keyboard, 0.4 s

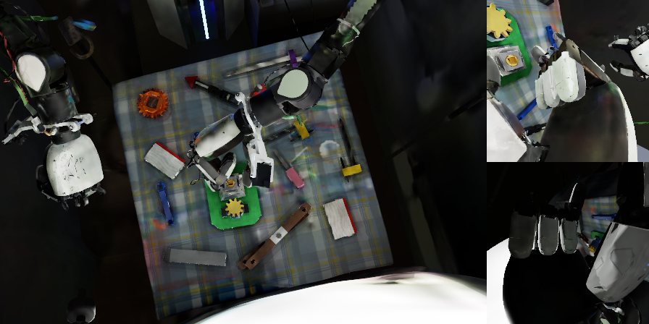R -330 974 171, -3 100 8, -38 -9 92, 47, tips 38 112 73, 40 40 79, 22 77 8, 37 76 -6, 51 75 -20. L -26 1011 164, 2 96 -27, -99 -2 -17, 44, tips 45 -104 69, 42 -34 71, 27 -70 9, 41 -69 -5, 55 -66 -17. Camera 1104, 0 98 20, 100 0 0

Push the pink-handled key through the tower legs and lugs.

R> z6 L> d11 r8 w1 i3 q2 j1 x4 thumb 0 1 0
